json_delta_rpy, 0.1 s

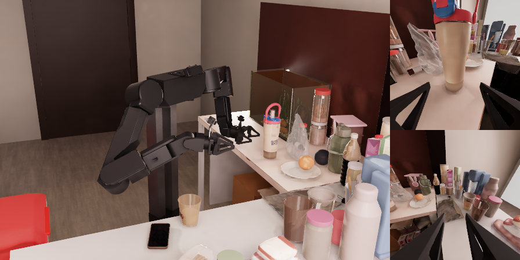R 477 -71 296, 71 70 -12, 70 -71 4, 40. L 200 496 94, 98 17 -6, 17 -98 0, 99. Base. Camera 1377 -1248 896, -64 69 -34, 73 68 0

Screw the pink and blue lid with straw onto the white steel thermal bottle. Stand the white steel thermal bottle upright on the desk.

{"left": {"position": {"x": -0.4, "y": 0.7, "z": 0.5}, "rotation": {"roll": 0.1, "pitch": -0.1, "yaw": 0.3}, "grip": 1.00}}
